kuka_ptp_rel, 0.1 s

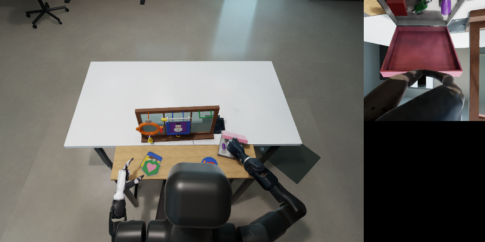R joints -31 -52 36 -13 -105 -13 4, 514 -248 131, 90 -20 -39, 22 98 0, 0, tips 1 97 165, 2 123 176, -12 97 120, -32 101 120, -51 103 118. L joints 16 18 15 -24 1 -13 -4, 320 265 152, 58 -81 -5, 72 48 50, 90, tips -15 89 159, -17 189 156, 5 116 106, 20 117 104, 41 119 104. Camera -81 41 1200, 56 1 -83, 3 -100 1

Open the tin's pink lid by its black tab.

R: PTP_REL {A1 -3.26, A2 -0.62, A3 3.01, A4 3.18, A5 1.52, A6 1.17, A7 -1.54}
